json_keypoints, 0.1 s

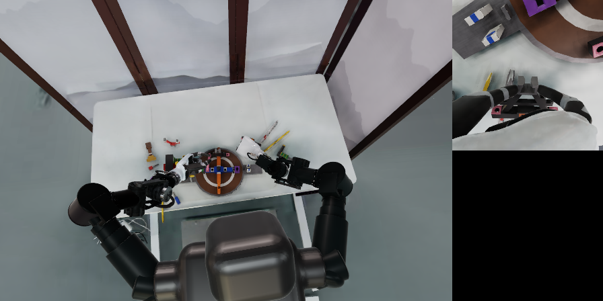R 483 -89 57, 24 -12 -96, 47 88 0, 21, tips -30 132 183, -35 169 191, -34 130 137, -57 133 135, -75 133 133. L 409 70 220, 25 -97 6, 83 18 -52, 25, tips 47 129 181, 54 170 189, 48 129 136, 70 130 131, 89 132 128. Camera 40 19 1244, 36 -2 -93, -8 -100 -2
{"right": {"points": [455.0, -74.8, 173.2, 473.6, -107.4, 57.4, 492.9, -71.1, 57.6], "thumb": [-29.9, 131.8, 183.0], "index": [-35.1, 169.5, 191.2], "middle": [-34.4, 130.3, 137.1], "ring": [-57.1, 132.6, 135.4], "little": [-75.4, 132.6, 133.3]}, "left": {"points": [379.0, 186.2, 212.3, 427.6, 74.2, 208.0, 389.9, 66.1, 231.8], "thumb": [47.2, 128.8, 181.4], "index": [53.8, 169.8, 189.5], "middle": [47.9, 129.1, 135.6], "ring": [69.6, 130.2, 131.1], "little": [88.6, 132.1, 128.1]}}

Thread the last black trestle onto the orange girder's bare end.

{"right": {"points": [443.7, -85.9, 173.8, 468.6, -109.9, 58.4, 477.9, -92.1, 58.5], "index": [-35.2, 169.9, 191.3]}, "left": {"points": [379.1, 186.2, 212.1, 428.4, 74.4, 207.6, 389.2, 66.0, 232.1], "thumb": [47.1, 129.4, 181.1], "index": [53.7, 169.0, 189.3], "ring": [69.5, 130.2, 130.9]}}
